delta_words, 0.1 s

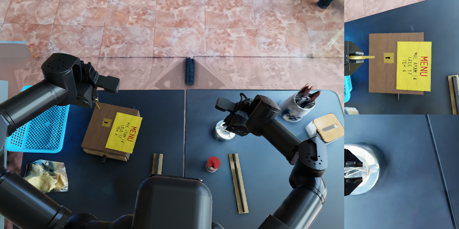R 265 1168 467, -30 95 8, 28 0 96, 14. L -298 927 471, 0 100 1, -23 1 -97, 4. Camera 1257, 1 92 40, 100 -1 0

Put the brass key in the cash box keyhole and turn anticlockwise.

R tipaway 0 open 1 L left 2 down 36 near 3 tipnear 1 close 4
